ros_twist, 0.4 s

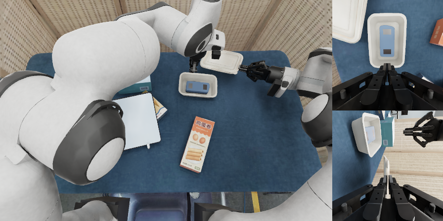R 657 -335 119, 33 93 -16, 6 15 99, 4. L 605 -100 170, 1 0 -100, -100 4 -1, 2. Camera 137 -19 826, 38 2 -92, 6 -100 0

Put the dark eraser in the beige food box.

right_twist: {linear: {x: -0.083, y: 0.088, z: -0.009}, angular: {x: 0.03, y: -0.01, z: 0.35}}
right_gripper: {position: 0.000}
left_twist: {linear: {x: 0.002, y: -0.001, z: 0.000}, angular: {x: -0.01, y: 0.00, z: 0.00}}
left_gripper: {position: 0.000}
